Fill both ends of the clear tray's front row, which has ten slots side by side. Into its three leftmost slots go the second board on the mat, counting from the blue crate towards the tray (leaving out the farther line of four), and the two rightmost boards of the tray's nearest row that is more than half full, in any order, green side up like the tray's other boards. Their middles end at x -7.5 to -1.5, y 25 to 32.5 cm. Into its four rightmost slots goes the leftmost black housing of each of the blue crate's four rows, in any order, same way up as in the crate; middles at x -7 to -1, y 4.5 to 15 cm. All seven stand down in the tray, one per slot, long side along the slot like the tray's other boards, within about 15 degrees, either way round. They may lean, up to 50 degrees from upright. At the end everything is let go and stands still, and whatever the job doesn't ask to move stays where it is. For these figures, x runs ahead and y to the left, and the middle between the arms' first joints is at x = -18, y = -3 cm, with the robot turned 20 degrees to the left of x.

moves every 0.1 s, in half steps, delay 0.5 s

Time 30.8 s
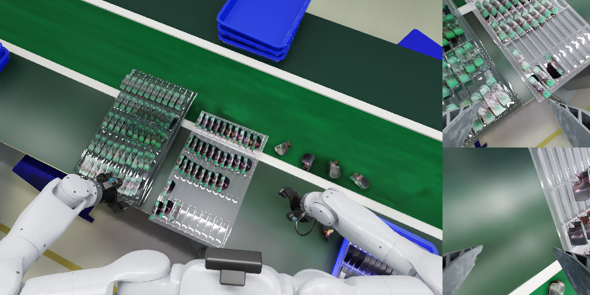C570 R567788302467592521443463573082e629691235 L422769309536591523554500416082e396659236

R611506467492550493500
R611506465492550493500
R609506463492550493500
R611506465492548492500
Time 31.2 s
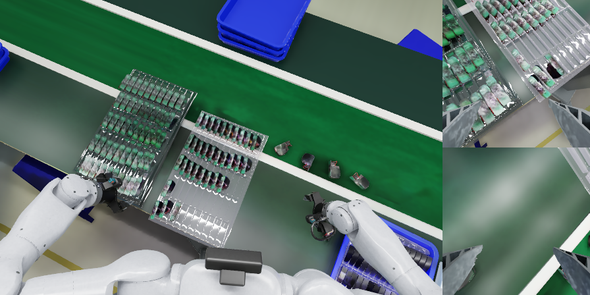C570 R589789296479595523471471591082e628694217 L422769309536591523554500416082e396659236

R609508463490548494500
R603508467492546493500
R598508470492542493500
R571528478495530495500
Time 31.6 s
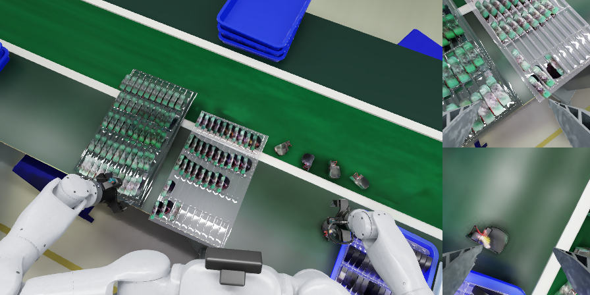C570 R609790290490597522500477597082e624696206 L422769309536591523554500416082e396659236

R550548487497520497500
R523552493498510498500
R510544500
R500524502
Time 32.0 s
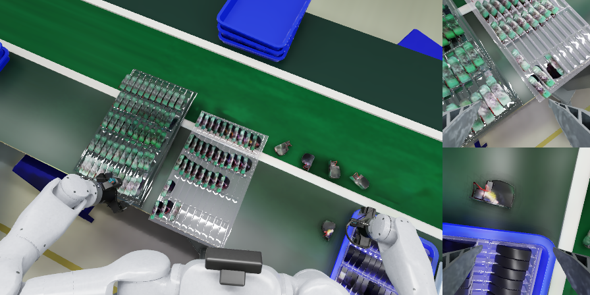C570 R631792283503598517532483593082e622697202 L422769309536591523554500416082e396659236

R500506500
hold
hold
hold
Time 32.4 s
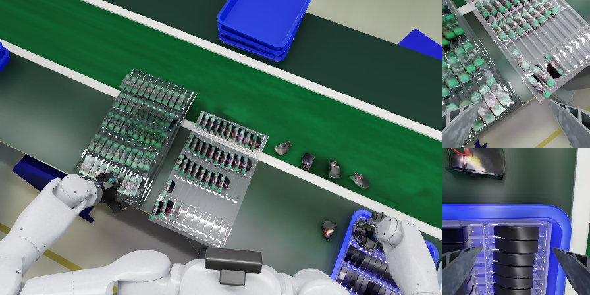C570 R642801279508599514547484587082e624697205 L422769309536591523554500416082e396659236

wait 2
R495510507500502500490
R492522510500502500490
R493524508498500500494
R497520503
R500518502
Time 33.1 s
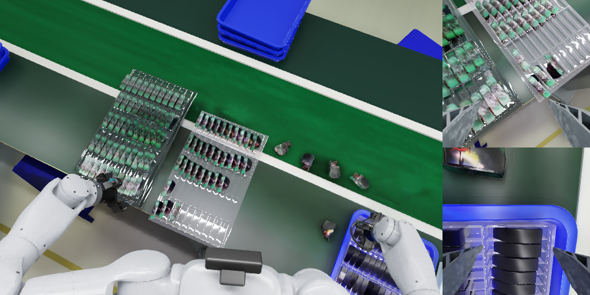C570 R642803279508599514547484587082e625697207 L422769309536591523554500416082e396659236

R502518500
R502516500
R500514500
R500508500
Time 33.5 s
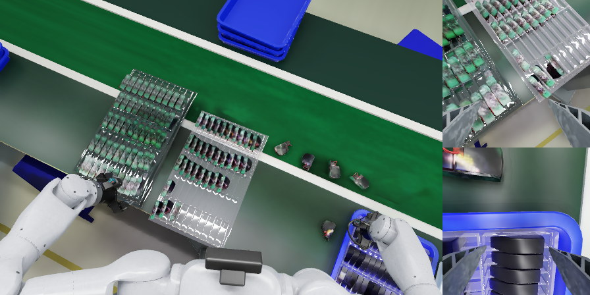C570 R641807281507599514548484586073e626697211 L422769309536591523554500416082e396659236

hold
hold
hold
R500500498500500500477
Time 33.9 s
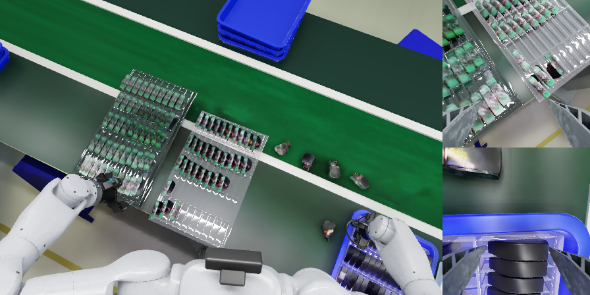C570 R641810281508599513548485586073e627697213 L422769309536591523554500416082e396659236

R500500498500500500477
R500500500500500500486
R500500500500500500486
R500500500500500500486
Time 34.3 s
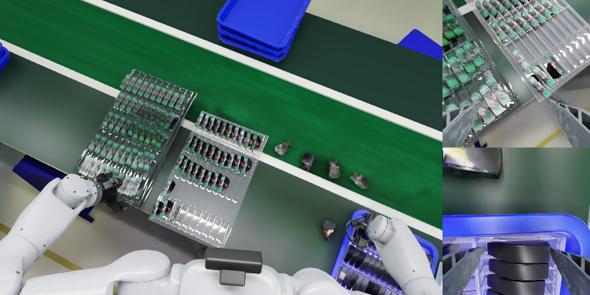C570 R641811281508599513548485587073e627697214 L422769309536591523554500416082e396659236

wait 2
R500484500
R500468500
R500450500
R500438498
R494430501
R490428502501504504490
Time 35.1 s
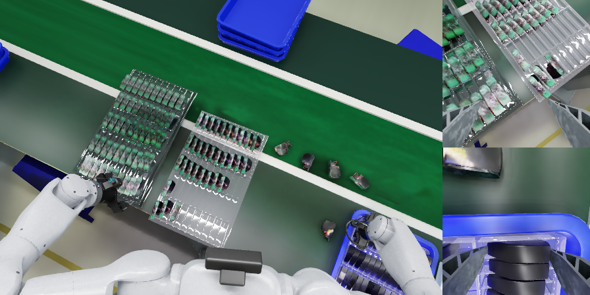C570 R641811281508599513548485587065e627697214 L422769309536591523554500416082e396659236

R462446515500508510490
R440466524497510515490
R407484535495512524490
R392494547496514528490
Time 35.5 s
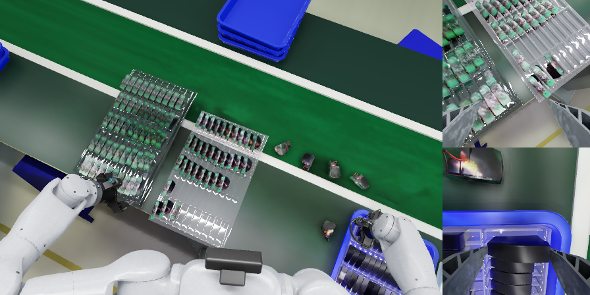C570 R641802281508599513547485587065e625697208 L422769309536591523554500416082e396659236

R383500547494512528490
R385498546494512528490
R383498545495512526490
R380500541495510524490
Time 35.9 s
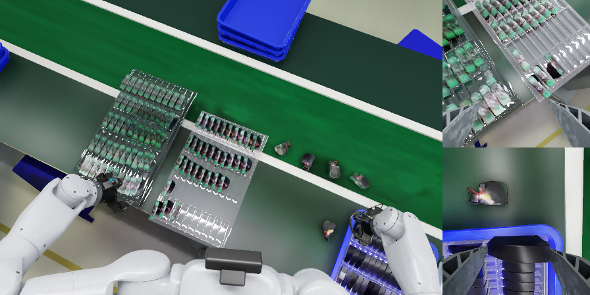C570 R631791284499599511555492583065e624697206 L422769309536591523554500416082e396659236

R372500533494506520490
R371500527495504513490
R366500514497498507490
R364504504498494502490
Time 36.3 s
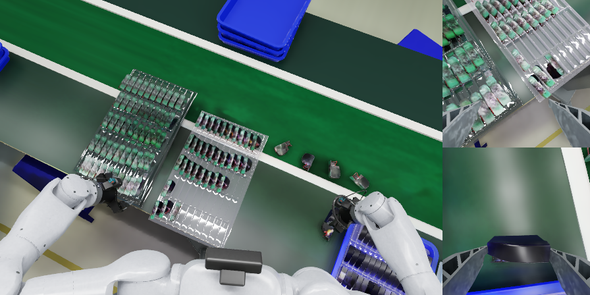C570 R610790291480598508564506577065e627697215 L422769309536591523554500416082e396659236

R359506493497490497490
R358504489500486492490
R356504481502482489490
R357504475501480485490
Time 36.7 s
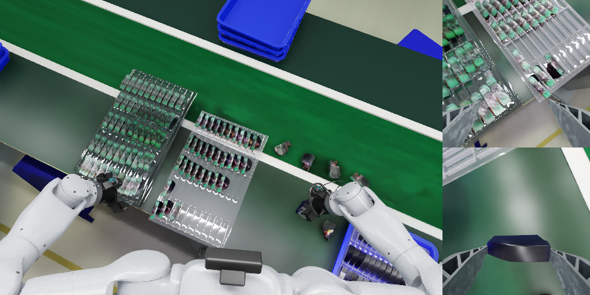C570 R583790300466594509569519570065e629692230 L422769309536591523554500416082e396659236

R360504470502476481490
R361502465503474479490
R361502463505474478490
R361502463505474478490
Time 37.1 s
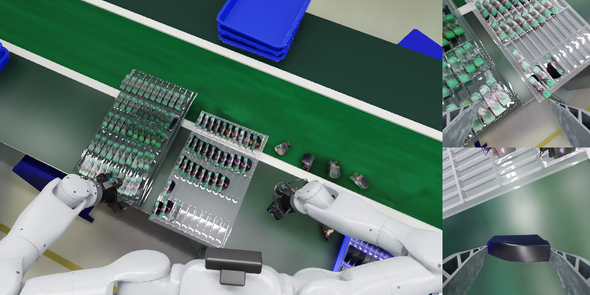C570 R553790301469595509567515572065e625688256 L422769309536591523554500416082e396659236

R361502465505474478490
R360502468507474478490
R371506471506476480490
R383510473506478482490
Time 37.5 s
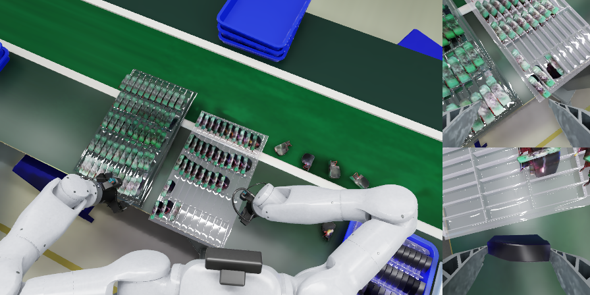C570 R527791297483598509560504580065e606690283 L422769309536591523554500416082e396659236

R418532479505484487490
R443554482503488493490
R475558489501496496490
R492548490
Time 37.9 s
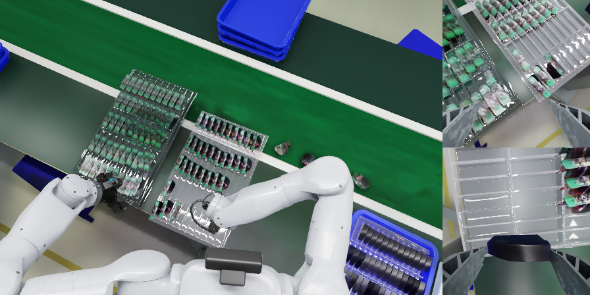C570 R501792292499599511548491587065e572693301 L422769309536591523554500416082e396659236

R499526494
R501510496
hold
hold
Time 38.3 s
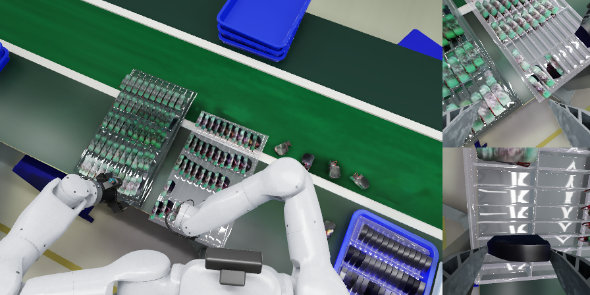C570 R487799289506599515538484591065e550698302 L422769309536591523554500416082e396659236

R500512498
R501526496500498498490
R503528495
R501524496
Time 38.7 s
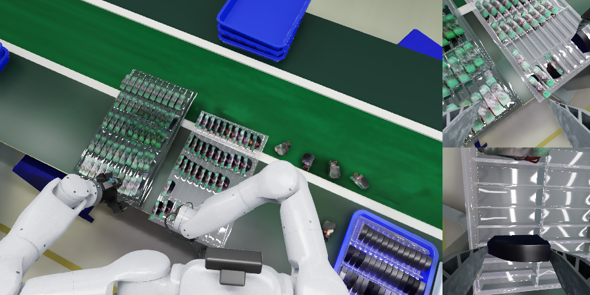C570 R486803288506599515538484591065e547702302 L422769309536591523554500416082e396659236

R500520498
R500520498
R502518498
R501516496e505522495
R499510496e505518497
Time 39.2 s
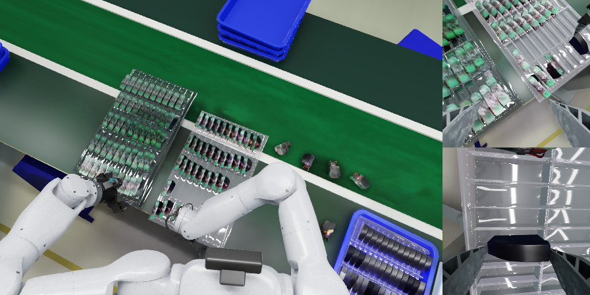C570 R486807288507599515538484591065e546704301 L422769309536591523554500416082e396659236

R500504498
hold
hold
R500498500500500500514
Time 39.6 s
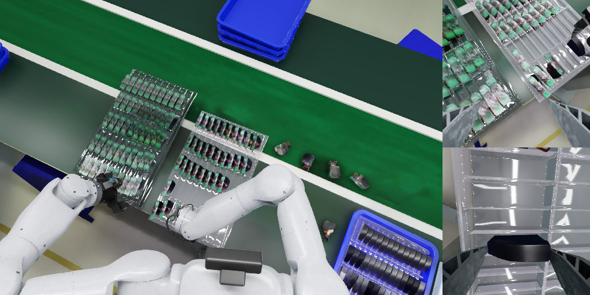C570 R486811288507599515537484591065e546706300 L422769309536591523554500416082e396659236

R500498500500500500508
hold
hold
hold
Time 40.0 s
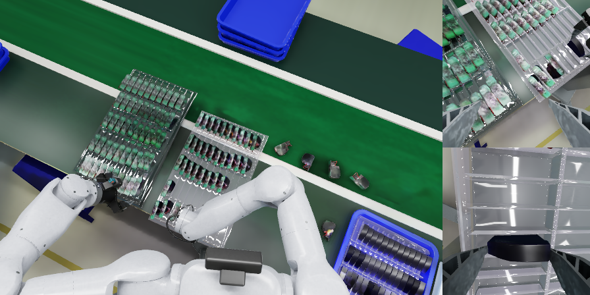C570 R486812288507599514537484591065e546708300 L422769309536591523554500416082e396659236

hold
R500484500
R500468500
R499442504
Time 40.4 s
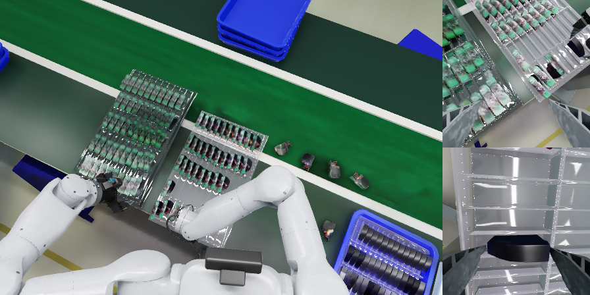C570 R486812288507599514537484591073e547708300 L422769309536591523554500416082e396659236

R499426504
R514432509499502506500
R533446511498506509500
R573470514495514515500
R595488514491516523500
R624498515487522523500
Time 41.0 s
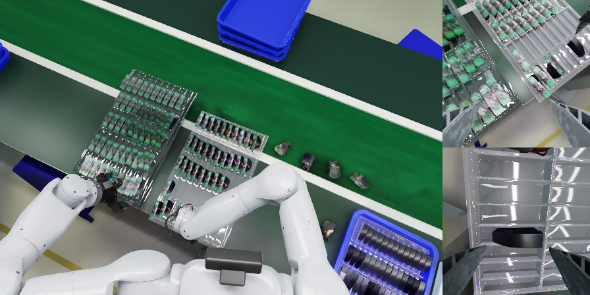C570 R486804287507599514538485591073e549704301 L422769309536591523554500416082e396659236

R633500517487524523500
R637500517487526523500e686476407
R637500517487526525500
R639498516489526523500
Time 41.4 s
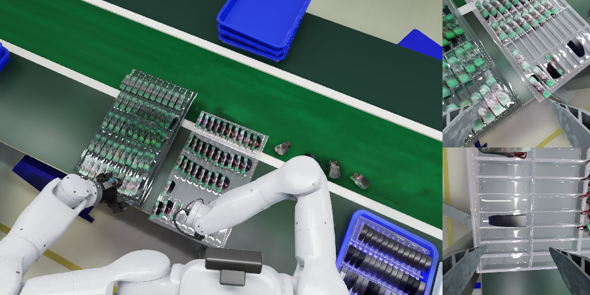C570 R495794288498599511542491590073e565697302 L422769309536591523554500416082e396659236

R640498512488526521500
R641498506492524518500
R644500505493522516500
R644500494494518510500
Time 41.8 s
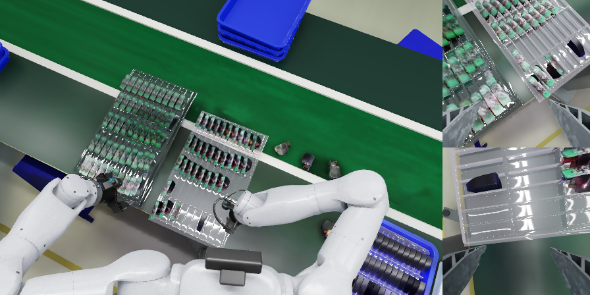C570 R516794290482598504553506585073e597694292 L422769309536591523554500416082e396659236

R647498488497514505500
R640496475502508498500
R637498470505506493500
R624498458506502488500
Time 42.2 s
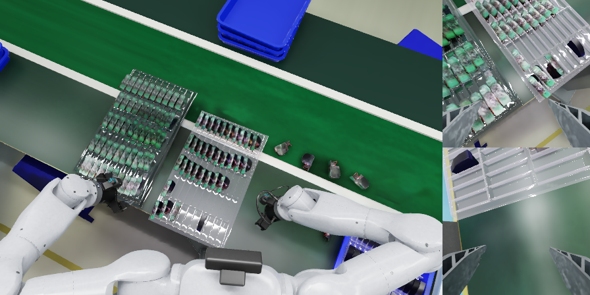C570 R546794292465593499561524576073e623690259 L422769309536591523554500416082e396659236

R621498453508498482500
R610498441509494477500
R606500431510490473500
R600500424508488472500
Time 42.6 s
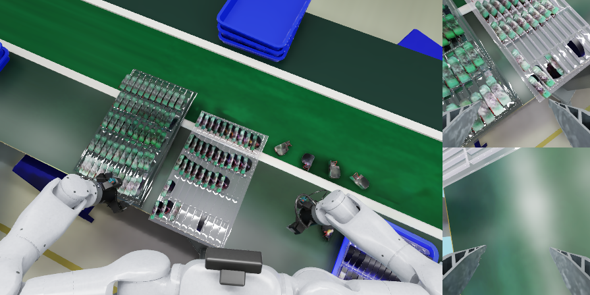C570 R575794287464593499563525574073e629692229 L422769309536591523554500416082e396659236

R601500422508486472500
R595502428508486474500
R589506431506490474500e455480436
R564528447504494483500e473496463
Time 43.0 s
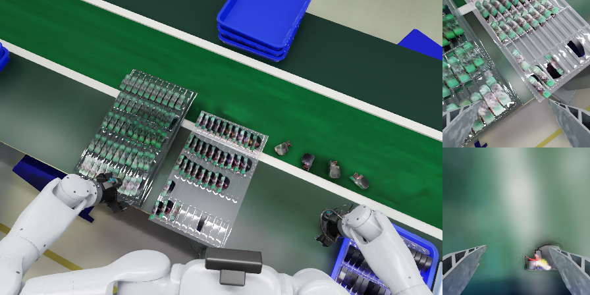C570 R600793278480598505561509579073e624696206 L422769309536591523554500416082e396659236

R541550462504496489500
R520552477501498494500
R504546489
R500524498
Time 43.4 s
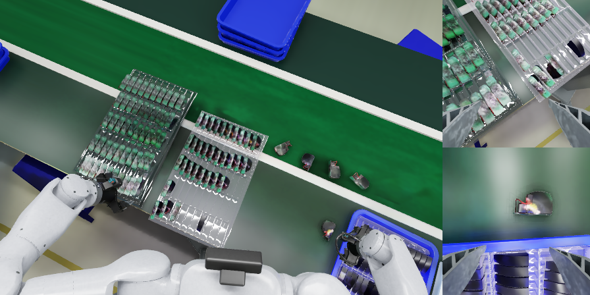C570 R619793266498599511552492585073e617692191 L422769309536591523554500416082e396659236

R498508500
hold
hold
hold
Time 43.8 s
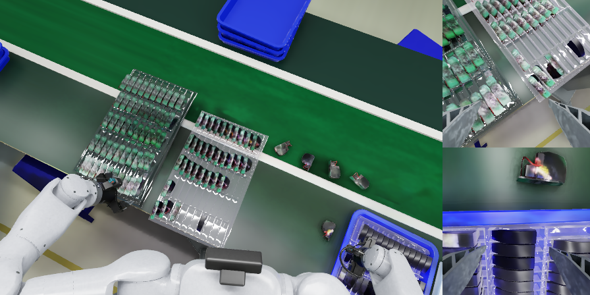C570 R629801258508599514548484586073e614692187 L422769309536591523554500416082e396659236

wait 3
R500512498
R498526498
R498526498
R498520502
R500518502
R500516500
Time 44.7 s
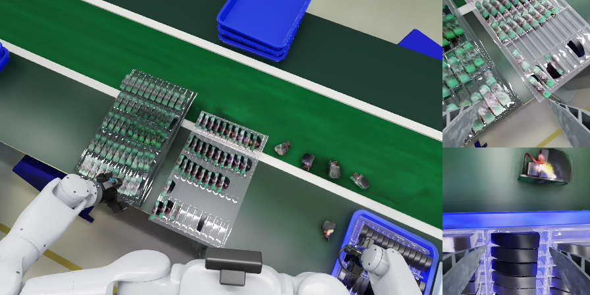C570 R629804258508599514548484586073e615693189 L422769309536591523554500416082e396659236

R500514500
R498514500
R498510498
R497504497
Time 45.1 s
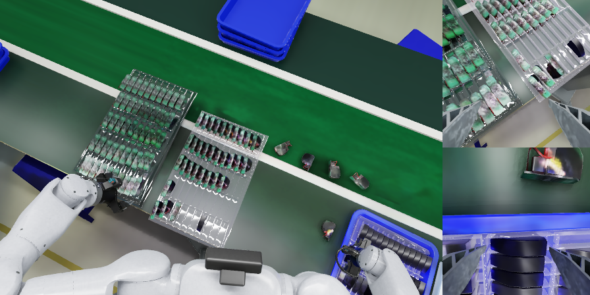C570 R629808258508599514548484586073e616694191 L422769309536591523554500416082e396659236

R499502494
R499502494
R497502495
R497502495
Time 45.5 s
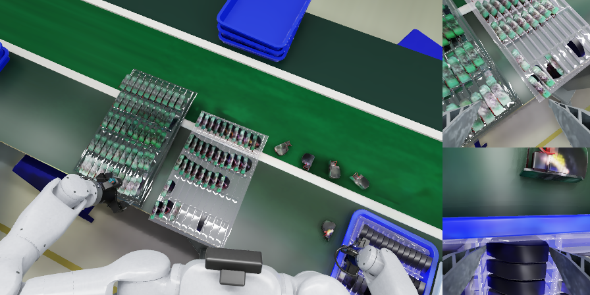C570 R629811259508599514548483586073e617695192 L422769309536591523554500416082e396659236

R499502496
R499502496
R499502496
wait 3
R500500498498500500479
R500500498498500500479
R500498502500500500486
R500498502502500500486
R500498502502500500486
hold
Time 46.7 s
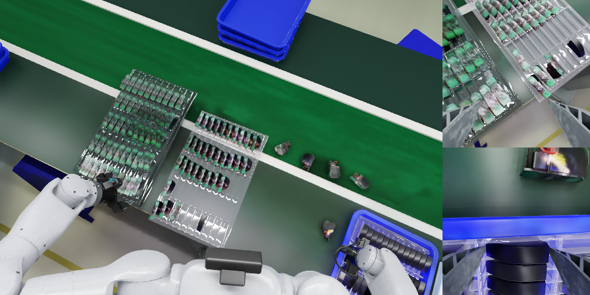C570 R629812258508599514548484586068e617695193 L422769309536591523554500416082e396659236

hold
R500482502
R500466502
R503446503
R503432503
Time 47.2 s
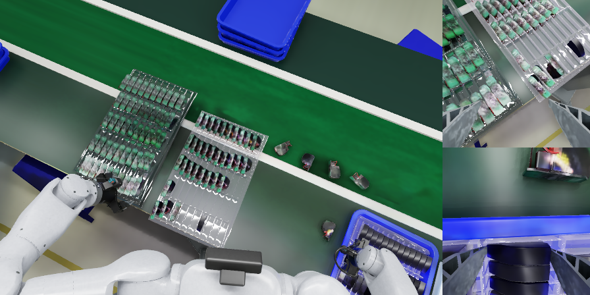C570 R629812258507599514548484586065e617695192 L422769309536591523554500416082e396659236

R498426509500502500490
R490426512500502502490
R466448532499506513490
R445470547497512521490
R424484574494514528490
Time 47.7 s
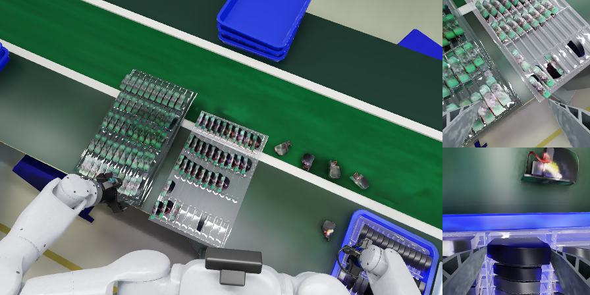C570 R628804258507599513548485587065e615693189 L422769309536591523554500416082e396659236

R410494586493516532490
R405498591493514532490
R405498589493514532490
R402498585494512528490
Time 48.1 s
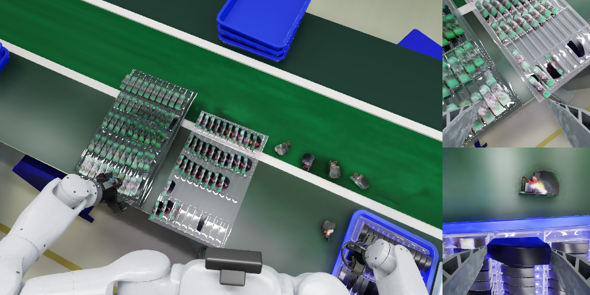C570 R623792260500600510553492584065e614691188 L422769309536591523554500416082e396659236

R397498580494512526490
R386498568496508519490
R380500560497502513490
R368500542499494504490
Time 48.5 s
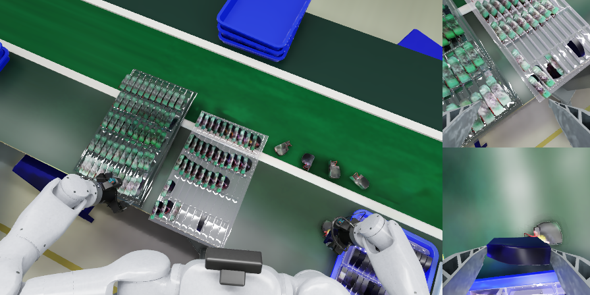C570 R603791275476597504564513575065e622696202 L422769309536591523554500416082e396659236

R367502528503488495490
R358502505504482489490
R359504494504480483490
R359502482507476478490
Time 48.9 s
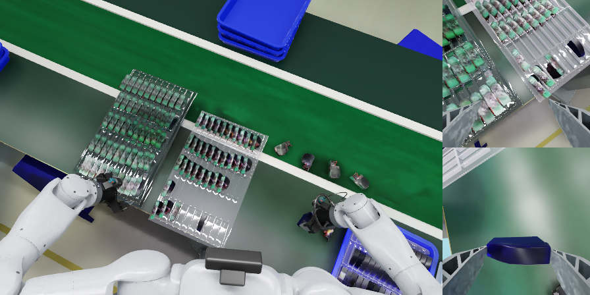C570 R580791290458591504569529567065e628695223 L422769309536591523554500416082e396659236

R361502476509472475490
R362500469508470474490
R364500467510470471490
R360500468512470471490
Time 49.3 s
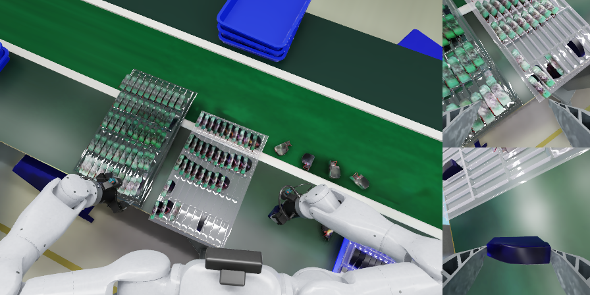C570 R557791296460592504568526569065e628688247 L422769309536591523554500416082e396659236

R360500470512470473490
R369502472511472475490
R380506476511474477490
R410530483509480484490
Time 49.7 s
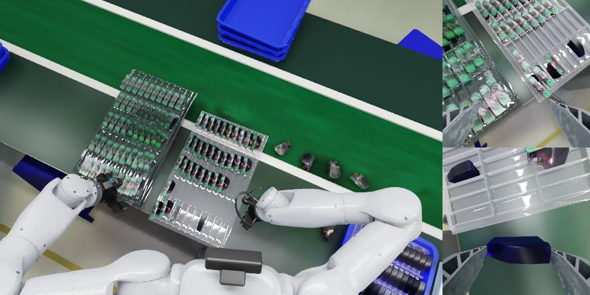C570 R531792293478597505562510578065e612689279 L422769309536591523554500416082e396659236

R435552486506486490490
R474556492503494493490
R490548494
R498526500
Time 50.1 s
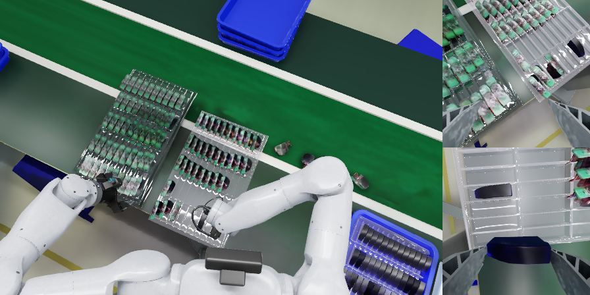C570 R506792288499600510548492587065e575694301 L422769309536591523554500416082e396659236

R500506500
hold
hold
R498510500
